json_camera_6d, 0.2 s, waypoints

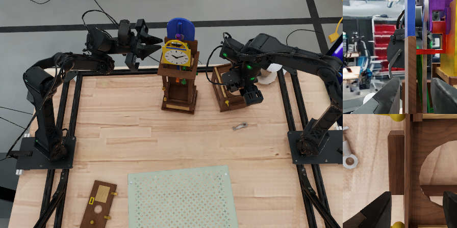R 256 -86 975, 3 41 91, -20 -89 41, 33. L -42 -227 876, 94 5 -33, -18 90 -40, 20. Camera 1009, -4 -41 -91
{"right": {"position": [0.256, -0.086, 0.975], "rotation": [-0.979, 0.198, -0.051, -0.201, -0.891, 0.407], "gripper": 0.033}, "left": {"position": [-0.042, -0.227, 0.876], "rotation": [-0.277, -0.433, -0.858, -0.182, 0.900, -0.396], "gripper": 0.020}}

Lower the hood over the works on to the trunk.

{"right": {"position": [0.256, -0.084, 0.975], "rotation": [-0.979, 0.199, -0.047, -0.201, -0.888, 0.415], "gripper": 0.034}, "left": {"position": [-0.042, -0.227, 0.876], "rotation": [-0.277, -0.433, -0.857, -0.182, 0.900, -0.396], "gripper": 0.021}}
